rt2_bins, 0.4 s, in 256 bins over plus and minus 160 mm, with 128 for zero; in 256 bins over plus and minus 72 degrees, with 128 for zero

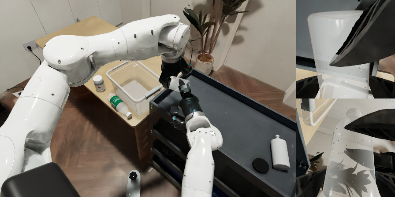R 585 200 268, 59 81 -3, -20 18 96, 57. L 572 257 264, 15 3 -99, -97 -17 -15, 56. Camera 113 -67 816, 45 46 -77, 70 -71 -1

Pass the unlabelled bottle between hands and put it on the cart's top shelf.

0 128 128 128 128 128 128 109 128 128 128 128 128 128 1
